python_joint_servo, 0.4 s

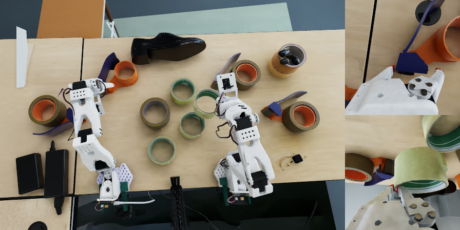R joints -16 -43 30 60 87, 205 -143 127, 65 9 -75, -14 99 -1, 3. L joints -13 24 -21 65 -89, 289 248 53, 36 9 -93, 16 -99 -3, 64. Camera 6 14 696, 26 -3 -96, -5 -100 2
right.servo_j([-0.284, -0.757, 0.531, 1.046, 1.527])
right.gripper.move(0.003)
left.servo_j([-0.231, 0.419, -0.358, 1.130, -1.557])
left.gripper.move(0.064)

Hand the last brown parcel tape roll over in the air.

right.gripper.move(0.000)
left.servo_j([-0.240, 0.328, -0.463, 1.358, -1.570])
left.gripper.move(0.068)
